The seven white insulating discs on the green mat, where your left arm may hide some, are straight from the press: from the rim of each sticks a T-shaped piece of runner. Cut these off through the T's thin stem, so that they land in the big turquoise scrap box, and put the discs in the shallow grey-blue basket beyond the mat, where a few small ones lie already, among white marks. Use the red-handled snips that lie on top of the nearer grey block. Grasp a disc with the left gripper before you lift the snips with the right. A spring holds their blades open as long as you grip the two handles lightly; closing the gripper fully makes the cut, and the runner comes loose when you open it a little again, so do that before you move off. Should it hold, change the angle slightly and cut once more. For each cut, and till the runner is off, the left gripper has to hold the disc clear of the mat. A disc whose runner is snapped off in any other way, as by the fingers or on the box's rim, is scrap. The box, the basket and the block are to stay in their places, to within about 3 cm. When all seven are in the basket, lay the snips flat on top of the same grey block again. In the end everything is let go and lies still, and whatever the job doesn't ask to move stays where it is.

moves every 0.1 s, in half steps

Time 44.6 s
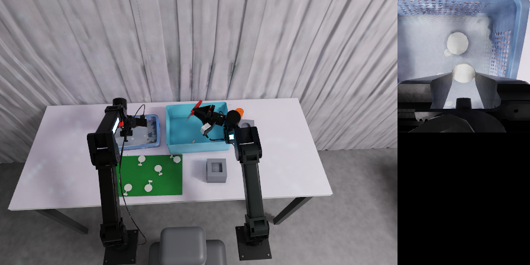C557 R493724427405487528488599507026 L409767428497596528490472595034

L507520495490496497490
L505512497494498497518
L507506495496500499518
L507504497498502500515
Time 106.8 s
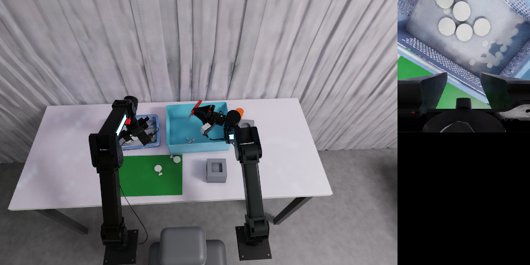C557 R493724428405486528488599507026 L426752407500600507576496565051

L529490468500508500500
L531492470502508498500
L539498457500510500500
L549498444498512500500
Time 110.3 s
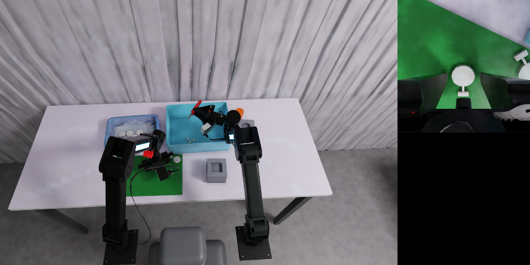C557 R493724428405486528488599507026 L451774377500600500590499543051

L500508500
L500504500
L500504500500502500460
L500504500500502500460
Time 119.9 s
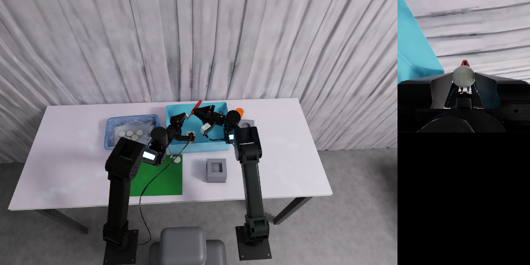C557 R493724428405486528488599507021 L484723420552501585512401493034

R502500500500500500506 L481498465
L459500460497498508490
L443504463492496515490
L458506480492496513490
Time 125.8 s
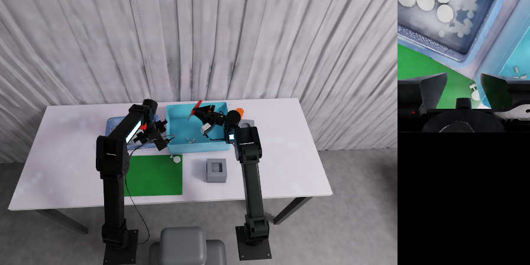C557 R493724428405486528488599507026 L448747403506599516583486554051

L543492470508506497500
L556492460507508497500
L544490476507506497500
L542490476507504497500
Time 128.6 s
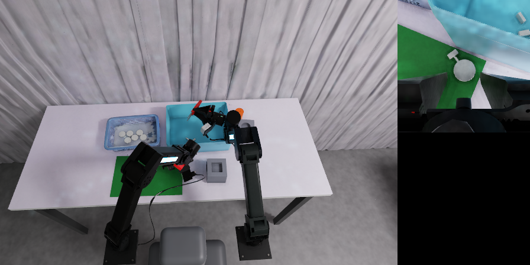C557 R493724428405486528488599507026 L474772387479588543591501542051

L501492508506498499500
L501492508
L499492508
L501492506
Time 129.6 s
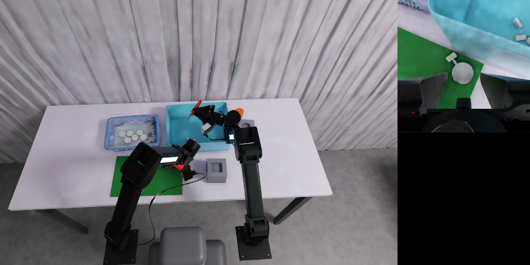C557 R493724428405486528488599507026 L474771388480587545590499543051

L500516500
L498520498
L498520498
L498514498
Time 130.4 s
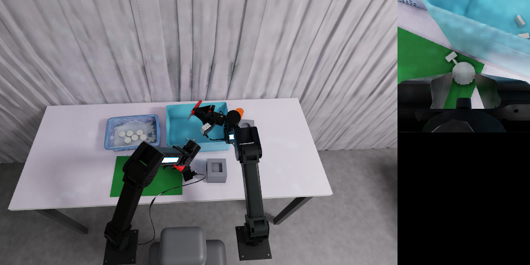C557 R493724428405486528488599507026 L474773389479586546590499543034

L499506496498500500466
L499506496498500500466
L499506496498500500466
L499506496
L499504496
L499504496
L499504496
L498504498
L500504498
L500504498
L500504498
L499484490
L501464482
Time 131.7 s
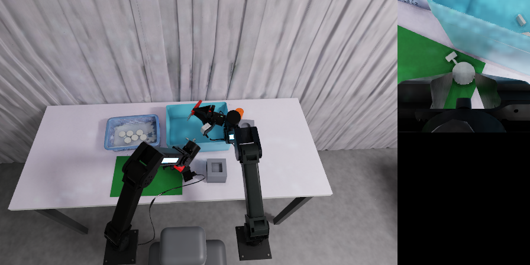C557 R493724428405486528488599507026 L474773387479587545590499544034

L499438478497494495490
L498416484499486490490
L494422489497474481490
L489434494493468477490
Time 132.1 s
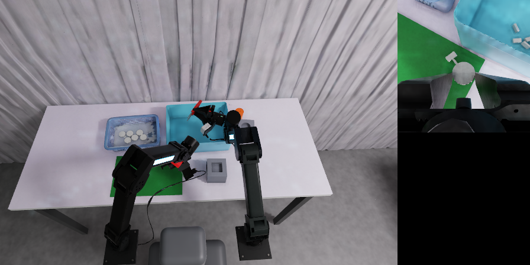C557 R493724428405486528488599507026 L473761384482590539585494553034

L484448500494464475490
L486454502494464473490
L490456503496464471490
L489456504496464471490
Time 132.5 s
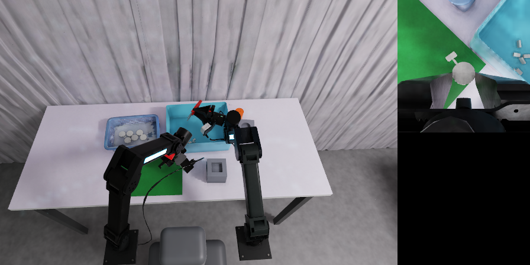C557 R493724428405486528488599507026 L470754383490595530569485571034

L491456505496464471490
L489456506496464469490
L491456507498466469490
L493456507500466470490
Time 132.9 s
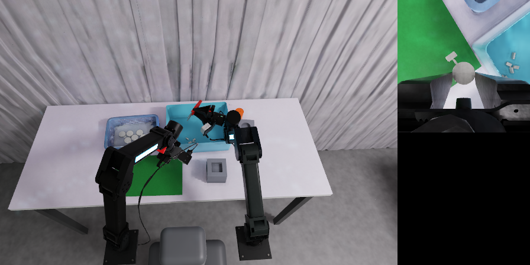C557 R493724428405486528488599507026 L468748383501597525547477585034

L495458507500466470490
L495458509501464468490
L495460509501464468490
L497462510502466470490
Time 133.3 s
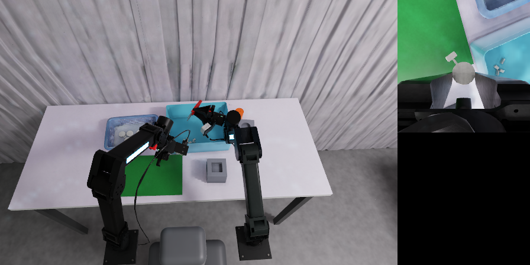C557 R493724428405486528488599507026 L466743383514596524522473594034

L500462514502466470490
L501462518505464468490
L501462518505464466490
L503462519505466466490
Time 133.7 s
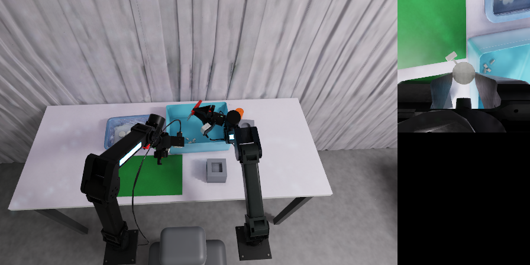C557 R493724428405486528488599507026 L465738384526592528495473596034

L505464521505466468490
L505464523505466468490
L507464523505466466490
L506464525503466466490
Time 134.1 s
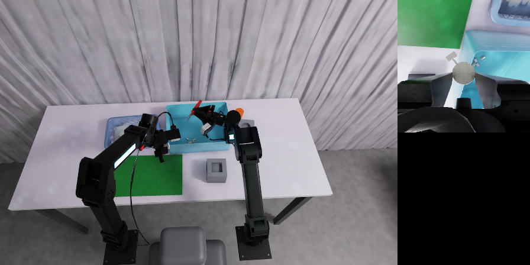C557 R493724428405486528488599507026 L465735386537587533470478593034

L508464525503466466490
L508466525503466464490
L510466528503468464490
L512466530501468464490
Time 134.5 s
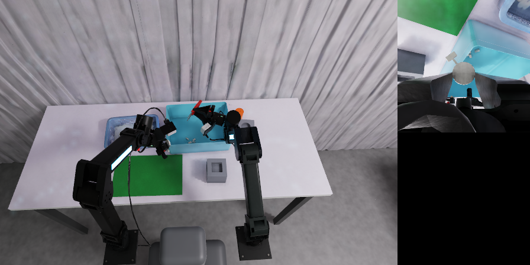C557 R493724428405486528488599507026 L466733388547579539448490585034

L512466530501470464490
L512466530499470464490
L512466532499472464490
L513468532498472461490
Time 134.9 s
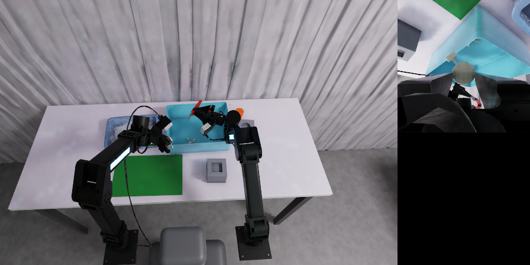C557 R493724428405486528488599507026 L468730392556570544433508573034

L513470532498474461490
L513470532496474461490
L513468532496476461490
L513468534496476461490
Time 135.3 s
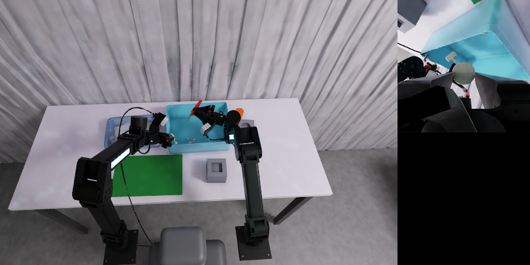C557 R493724428405486528488599507026 L471729395564560548427531561034

L515470537496478461490
L515468537494478461490
L517468539494480461490
L516466541494482461490
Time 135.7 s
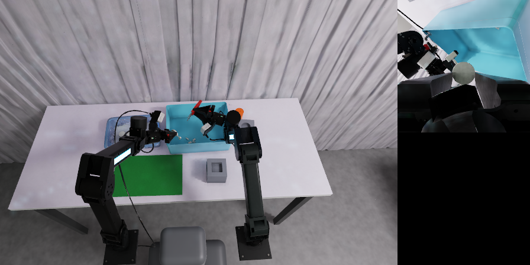C557 R493724428405486528488599507026 L474728400571548551430554547034

L519468547492482460490
L521466548493484463490
L516466541498488473490
L515468537504494484490
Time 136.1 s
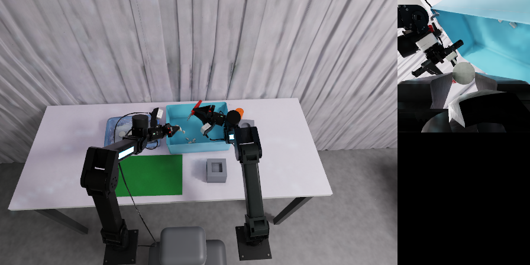C557 R493724428405486528488599507026 L477727406576539553439571536034

L513472532507496491490
L512476530509496495490
L512476526508496497490
L510474526508496497490
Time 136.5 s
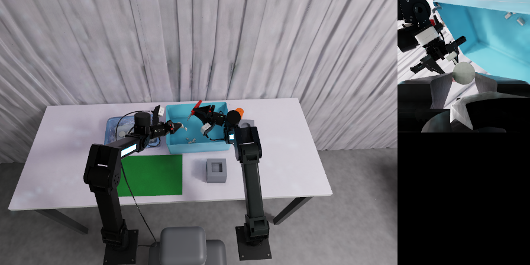C557 R493724428405486528488599507026 L479726409577537553441574534034

L508476527508496497490
L506478527508496497490
L507478523508496499490
L503476519510496499490
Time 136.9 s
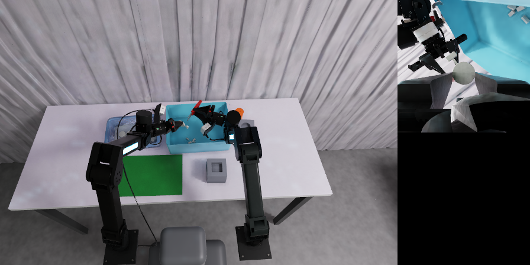C557 R493724428405486528488599507026 L481726411577536553443575533034

L500478514510496501490
L498480514510496501490
L498480514510496501490
L498480514510496501490
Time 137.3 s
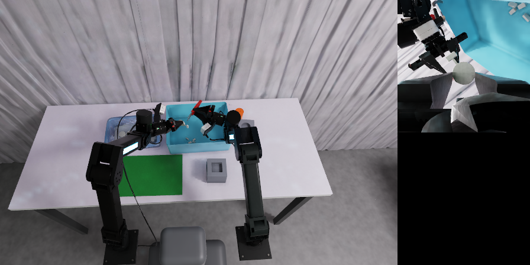C557 R493724428405486528488599507026 L481725412577535554442574533034

L501482510508498501490
L501486506506500501490
L499492504
L500496502
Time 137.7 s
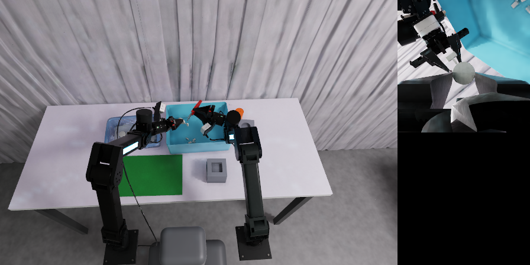C557 R493724428405486528488599507026 L481724413576534555442573535034

hold
hold
L506498511
L514498518
L512504514
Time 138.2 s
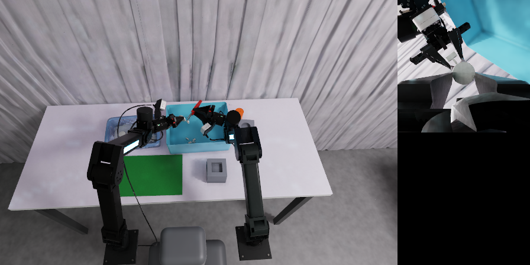C557 R493724428405486528488599507026 L482722415576533556442572537034

L511510510
L510510512
L508510513
L506510511
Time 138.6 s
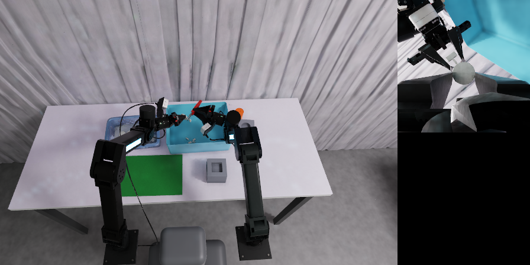C557 R493724428405486528488599507026 L484722418576533556442572537034

L507510509
L509508509
L507510509
L505510505
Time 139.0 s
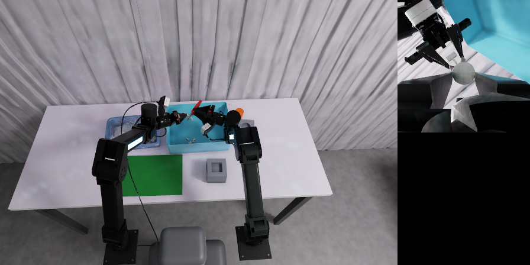C557 R493724428405486528488599507026 L485722420576533556442572537034

L502510500
R500500500500500500474 L500508498
R500500500500500500474 L500508498
R500500500500500500483 L500508498
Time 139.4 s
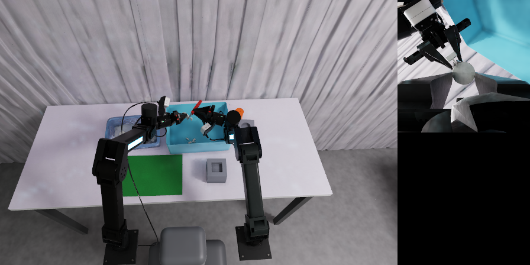C557 R493724428405486528488599507018 L485722420576533556442572537034

R500500500500500500484 L500508498
R500500500500500500484 L500508498
R500500500500500500514 L500506498
L500506498
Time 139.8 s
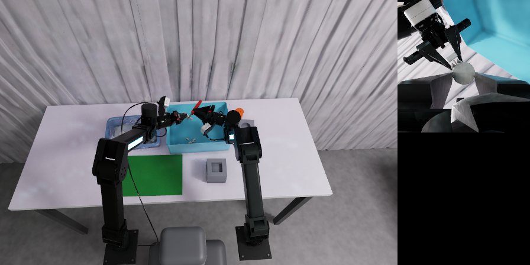C557 R493724428405487528488599507025 L485723420576534555442573536034

R500498500500500500496 L500506498
R500498500500500500487
R498500500500500500491
hold
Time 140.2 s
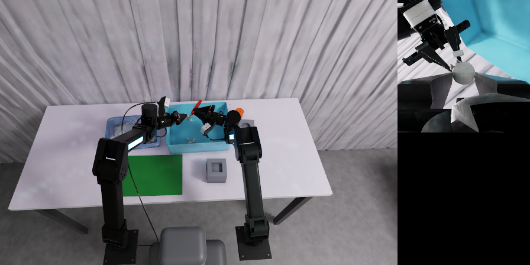C557 R493724428405487528488599507020 L485723420576534555442573536034

hold
hold
hold
hold
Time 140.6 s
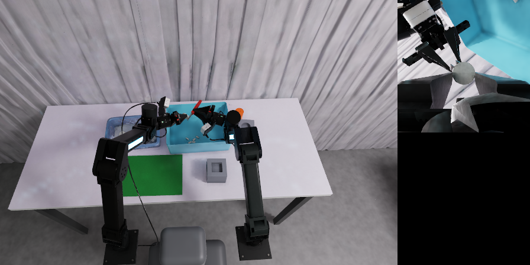C557 R493724428405487528488599507020 L485724420576534555442573535034

hold
hold
hold
hold
hold
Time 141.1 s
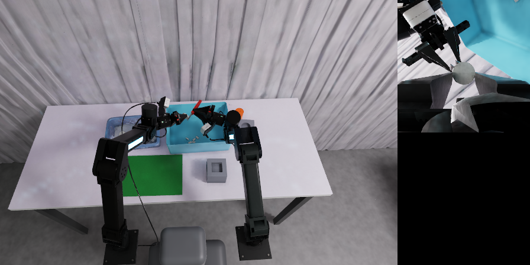C557 R493724428405487528488599507020 L485724420576534555442573535034

R500498500500500500506 L490498482
R500498500500500500506 L481498465
L457502465495492503490
L439506475489484506490
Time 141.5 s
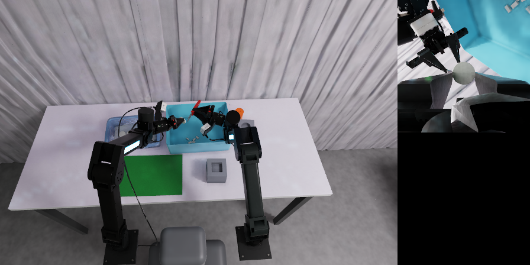C557 R493724427405487528488599507026 L480724414574536556440574532034

R507502493490504497500 L425518501480474511490
R511504483479506491500 L424526521476468515490
R515504478471510488500 L425530528472466514490
R518506474466512487500 L427530528470466514490
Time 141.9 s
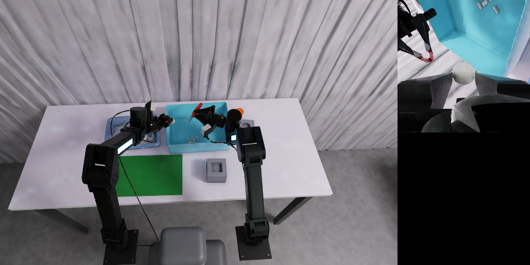C557 R494724424406496534493600493026 L467728417560551562430571509034

R518512472462516486500 L425532528468464512490
R518512470461516488500 L426536526468464510490
R518512470461516490500 L428536524468464510490
R516512470461516490500 L430536524468464510490
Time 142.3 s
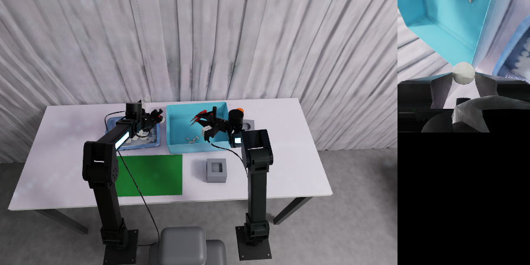C557 R498726418411513543498595468026 L454734423542566562427565481034

R514512470463518491500 L434538521469462508490
R514510470463518493500 L437542519469462506490
R513510469462520495500 L441546516467462505490
R515508468460520496500 L443546514467462505490
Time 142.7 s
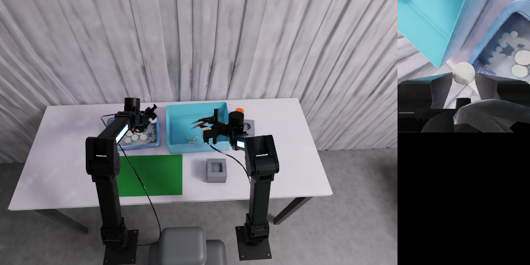C557 R501728412418529550498585447026 L443741427526578556432557454034

R513508469462522497500 L448550511467460505490
R513508469462522498500 L452556509469460504490
R513508469462524498500 L459562506469460504490
R513508469464526501500 L461564502469460504490
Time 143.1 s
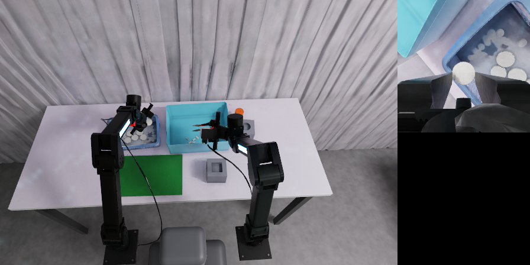C557 R504729407428544553491570430026 L436751430513588546444545430034

R513508469465526501500 L468568499467460503490
R512506471465526501500 L474572498467460501490
R512504471465528501500 L481578493467460501490
R512506471467528503500 L487582490467460501490
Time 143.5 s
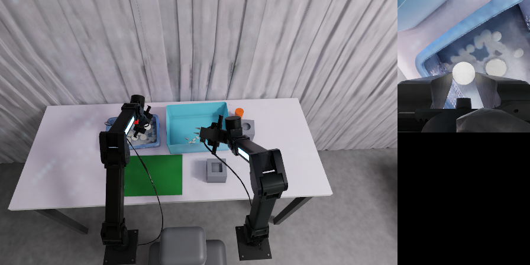C557 R507731401439557555478554419026 L433764432504595531463531412034

R507504481479518503500 L492554489477472503490
R505502482479520503500 L492524485488486502490
R505500479475524502500 L493502491495494503490
R508502475471530504500 L492498497499496504518
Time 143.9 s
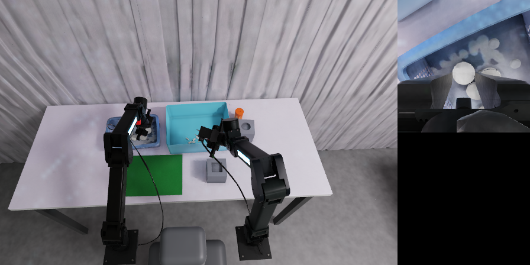C557 R509733397448566554466541416026 L433770431502597525470524408035

R512504475471532504500 L492498497499498504518
R510504475473534504500 L492498497499498504515
R510502475473534504500 L494500497
R507504477473534504500 L496500497
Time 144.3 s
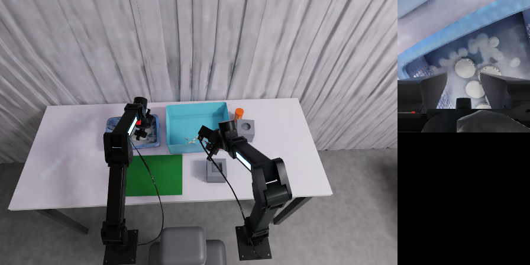C557 R512735391460576550448526419026 L432769430501597525471524408051

R509504477475534504500
R507504479477536505500
R507502481477536505500
R507504481477538505500
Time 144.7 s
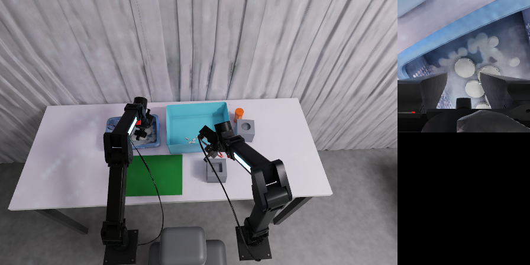C557 R514738386471585545431514429026 L432769430501597525471524407051

R507504481477538505500
R507506481477538503500
R507506481479538503500
R507512479478540501500
